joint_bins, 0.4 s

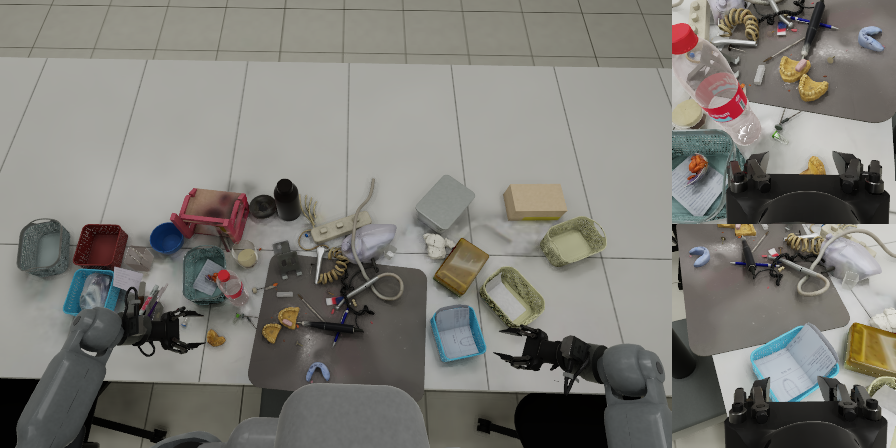R joints 27 -30 -66 110 33 -3 -73, 280 -424 196, 28 50 -82, 93 -35 11, 56. L joints 116 -18 -71 -108 -20 1 64, 311 350 112, 20 -57 -79, -98 -19 -11, 72. Camera 73 -24 1303, 43 1 -90, 3 -100 0

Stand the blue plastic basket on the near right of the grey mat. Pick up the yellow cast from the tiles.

110 164 134 124 96 151 113 107 130 198 153 158 126 71 133 181
